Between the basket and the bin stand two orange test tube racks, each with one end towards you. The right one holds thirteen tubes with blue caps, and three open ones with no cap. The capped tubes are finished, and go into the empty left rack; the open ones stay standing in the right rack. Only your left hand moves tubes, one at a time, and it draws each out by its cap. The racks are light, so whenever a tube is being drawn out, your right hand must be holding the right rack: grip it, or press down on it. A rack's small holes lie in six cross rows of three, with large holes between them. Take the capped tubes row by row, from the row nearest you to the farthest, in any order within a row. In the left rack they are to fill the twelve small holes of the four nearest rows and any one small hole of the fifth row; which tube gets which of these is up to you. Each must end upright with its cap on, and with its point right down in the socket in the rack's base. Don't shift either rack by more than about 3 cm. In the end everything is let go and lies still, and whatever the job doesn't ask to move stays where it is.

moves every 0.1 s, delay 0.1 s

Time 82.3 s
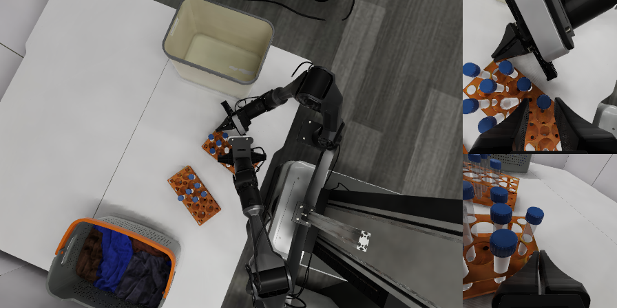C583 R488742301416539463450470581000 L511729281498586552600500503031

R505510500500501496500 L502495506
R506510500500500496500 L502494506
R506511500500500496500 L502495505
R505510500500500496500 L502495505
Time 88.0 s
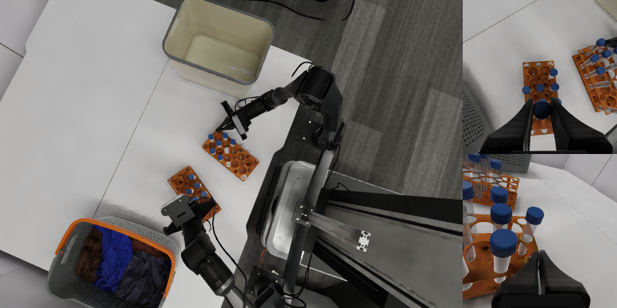C583 R488742301416539463450470581000 L466702234473586544585500553020

R506510500500501496500 L488521490502496501490
R506511500500500496500 L490526493502497501490
R505510500500500496500 L490520495502497502490
R505510500500500496500 L493516498
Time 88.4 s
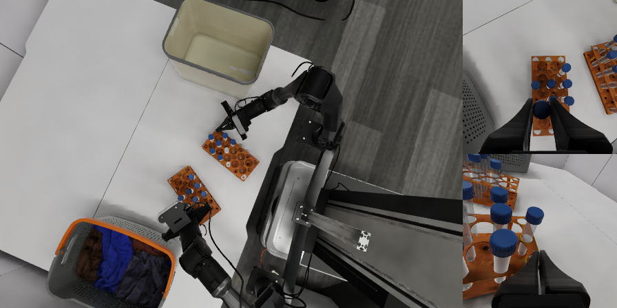C583 R488742301416539463450470581000 L463709230471585543582499557020

R506511500500501496500 L494514500
R506511500500500496500 L496513501
R505510500500500496500 L496512501
R505510500500500496500 L496511501
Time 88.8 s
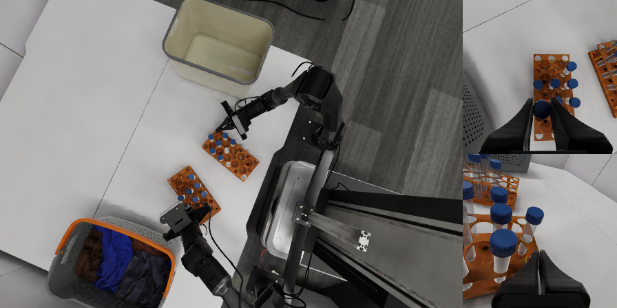C583 R488742301416539463450470581000 L462714230469584544582500558020

R506511500500501496500 L496510501
R506511500500500496500 L496510501
R505510500500500496500 L496510501
R505510500500500496500 L497509501
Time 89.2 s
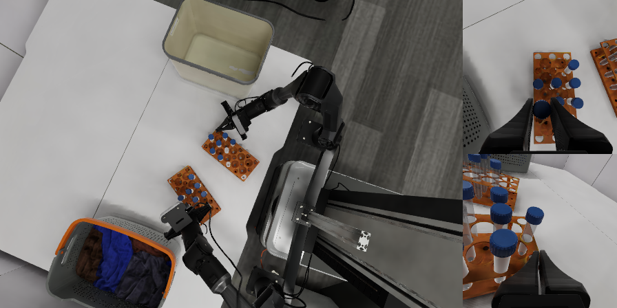C583 R488742301416539463450470581000 L462717230469584544582500558020

R506510500500501496500 L497506500
R506510500500500496500 L497503500
R505510500500500496500 L497501501
R505510500500500496500 L496501501
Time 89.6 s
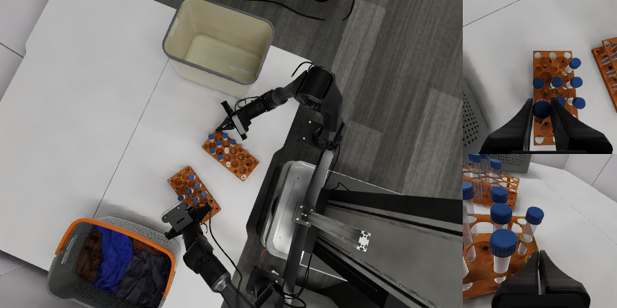C583 R488742301416539463450470581000 L462719230469584544582500558020

R506511500500501496500 L496501501
R506511500500501496500 L497500501
R505510500500500496500 L498499501
R505510500500500496500 L498498501
R505510500500500496500 L498498501
R505510500500500496500 L499498501
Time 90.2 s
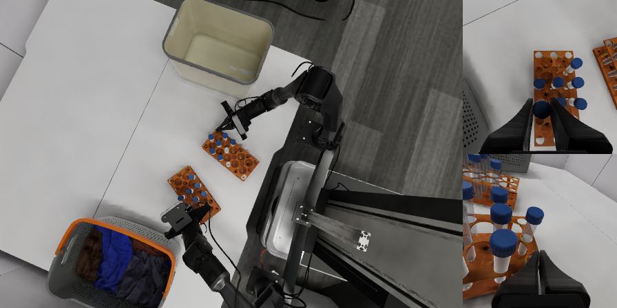C583 R488742301416539463450470581000 L461719230469584544581500558020

R506511500500500496500
R506511500500501496500
R506510500500500496500
R505510500500500496500 L500505499
R505510500500500496500 L500511499
R506510500500500496500 L500526498
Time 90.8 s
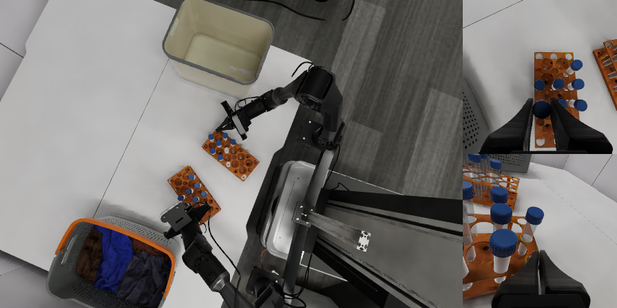C583 R488742301416539463450470581000 L461719230468584545581500558020

R506511500500501496500 L501539498
R506511500500501496500 L502533498
R505510500500500496500 L502529498
R505510500500500496500 L501526498
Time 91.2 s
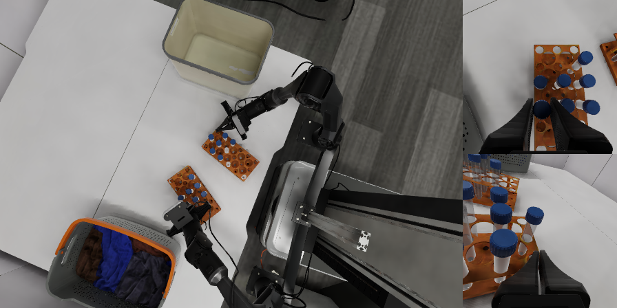C583 R488742301416539463450470581000 L461729230469584544581500558020

R505510500500500496500 L501522498
R506510500500500496500 L502517498
R506511500500500496500 L502509498
R506511500500501496500 L502504498
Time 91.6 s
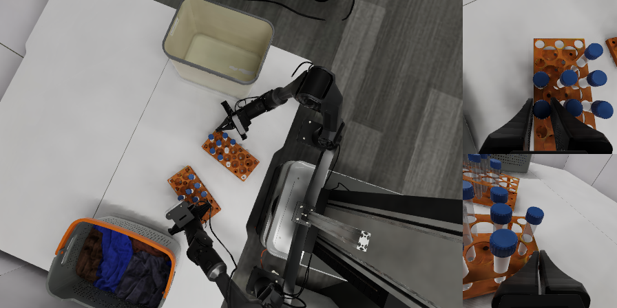C583 R488742301416539463450470581000 L461734230468584545581500558020

R506510500500500496500 L503503498499500499514
R505510500500500496500 L503503498499500499511
R505510500500500496500 L502503498499500499506
R506511500500500496500 L502503498
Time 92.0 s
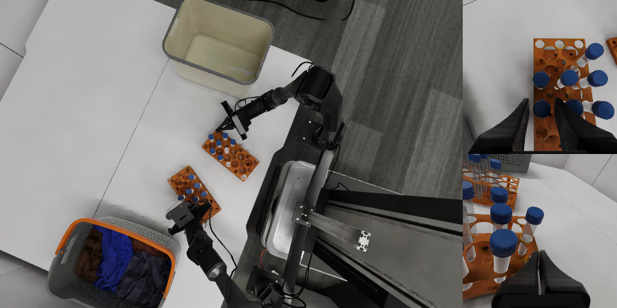C583 R488742301416539463450470581000 L461734230468584545581500558031

R506511500500500496500 L502503498
R506510500500500496500 L502502498
R506510500500501496500 L501491499
R506511500500501496500 L501480499
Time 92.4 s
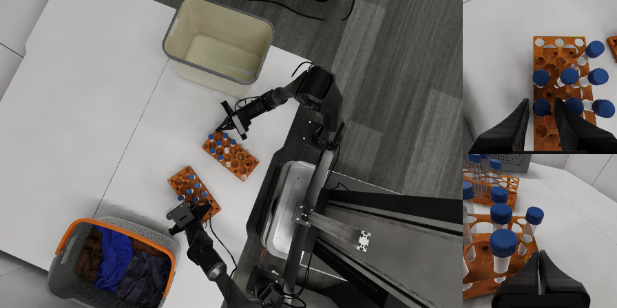C583 R488742301416539463450470581000 L461735230469584544581500558031

R505510500500500496500 L505463506500502500500
R505510500500500496500 L508450514501504501500
R505510500500500496500 L515458524501506501500
R505510500500500496500 L523471532500508500500
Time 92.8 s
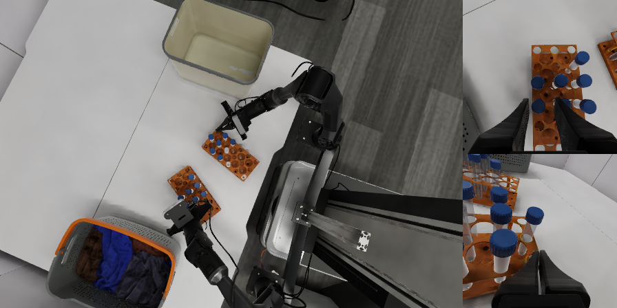C583 R488742301416539463450470581000 L463723233470584545583500555031

R505510500500500496500 L525482533500508499500
R506511500500501496500 L525488534500507499500
R506511500500501496500 L525492535500507499500
R505510500500500496500 L525494535500507500500
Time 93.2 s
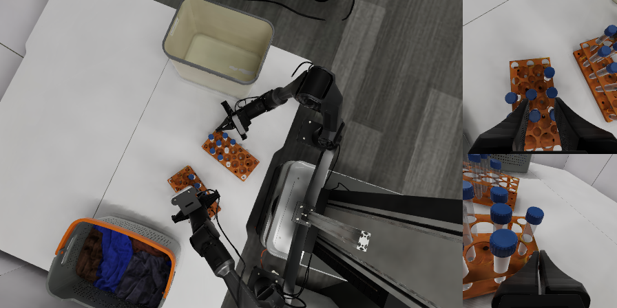C583 R488742301416539463450470581000 L471719244475584547588500548031

R505510500500500496500 L525495535500507500500
R505510500500500496500 L525495536500506500500
R506511500500500496500 L525495535500506500500
R506511500500500496500 L525496535500506500500
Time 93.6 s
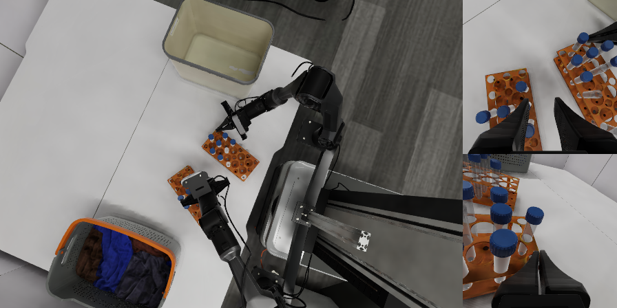C583 R488742301416539463450470581000 L479718256478584549591500541031

R506510500500501496500 L525497535500506500500
R506511500500501496500 L525498534500505499500
R505510500500500496500 L524502532500505499500
R505510500500500496500 L521505529500504500500
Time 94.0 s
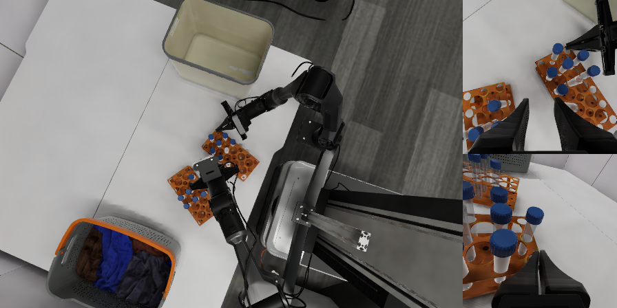C583 R488742301416539463450470581000 L486719266481584550593500535031

R505510500500500496500 L518506525500503500500
R506511500500500496500 L515505520501503500500
R506511500500500496500 L510501515
R506510500500500496500 L506502510
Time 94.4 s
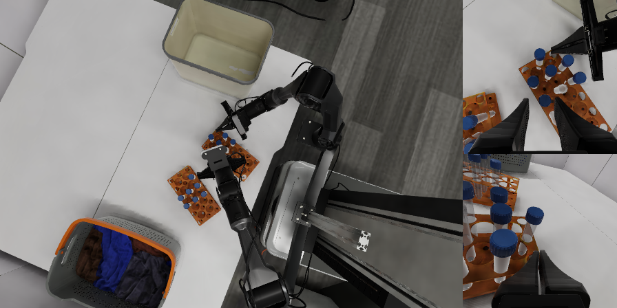C583 R488742301416539463450470581000 L491723273484585550595500531031

R506510500500501496500 L503503507
R506511500500501496500 L502504505
R505510500500500496500 L502506504
R505510500500500496500 L502507503
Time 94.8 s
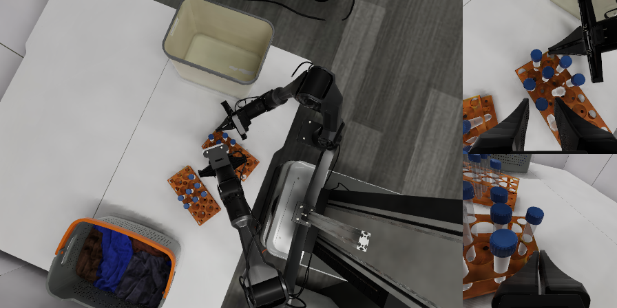C583 R488742301416539463450470581000 L492724274484585551595500531031

R505510500500500496500 L502507503
R505510500500500496500 L502507503
R506510500500501496500 L502504503
R506511500500501496500 L502501503
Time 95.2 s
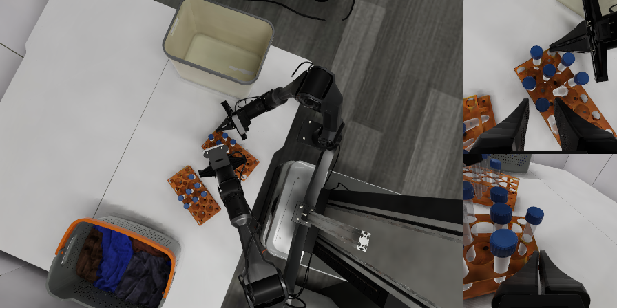C583 R488742301416539463450470581000 L492727274484585550595500531031

R505511500500500496500 L502498503
R505510500500500496500 L502498503
R505510500500500496500 L502498502
R506510500500501496500 L501498502
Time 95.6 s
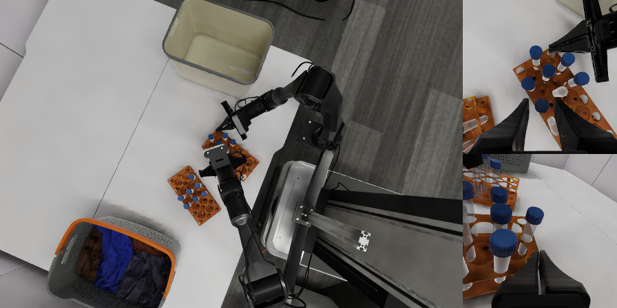C583 R488742301416539463450470581000 L492727274484584551595500531031

R506511500500500496500 L501499501
R505510500500500496500
R505510500500500496500
R506511500500501496500
R506511500500501496500
R505510500500500496500 L499509500
R505510500500500496500 L498519501
R505510500500500496500 L498524500
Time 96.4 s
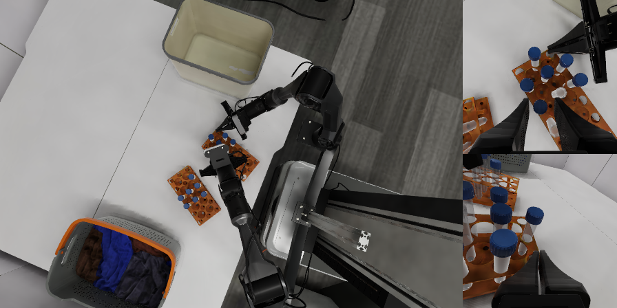C583 R488742301416539463450470581000 L492728275483584552595500531031

R505510500500500496500 L499524499
R506511500500500496500 L499515499
R506511500500501496500 L499507499
R506510500500500496500 L499503499
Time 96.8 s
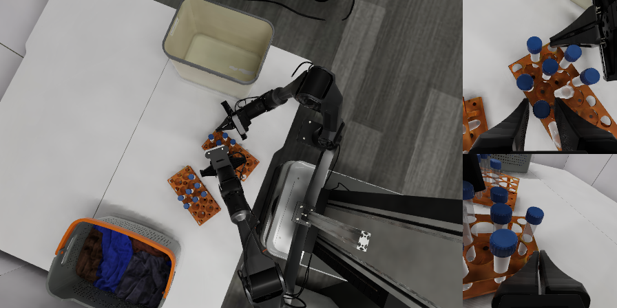C583 R488742301416539463450470581000 L492735275483584552595500531031

R505510500500500496500 L499502499
R505510500500500496500 L500502499
R505510500500501496500 L500502498
R506511500500501496500 L499502499499500500482
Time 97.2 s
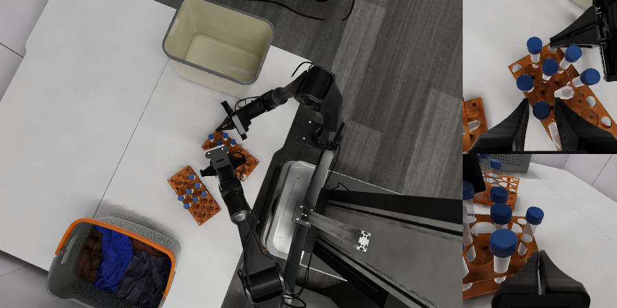C583 R488742301416539463450470581000 L492735275483584552595500531031

R506511500500500496500 L499501499499500500482
R505510500500500496500 L499500499499500500491
R505510500500500496500 L499500499499500500493
R505510500500501496500 L500500500500500500493
